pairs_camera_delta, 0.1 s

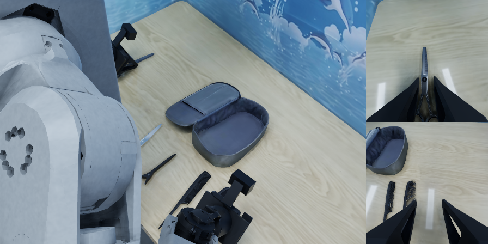R 107 188 945, 46 1 89, 75 54 -39, 49. L -149 -171 1312, 58 8 81, 54 71 -45, 26. Camera 948, 0 -61 -79

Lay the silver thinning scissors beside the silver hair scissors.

R: position x=+0 y=+0 z=+0 grip=+1 | L: position x=-2 y=+1 z=+2 rotation rx=-0.1 ry=-0.4 rz=+0.2 grip=-15
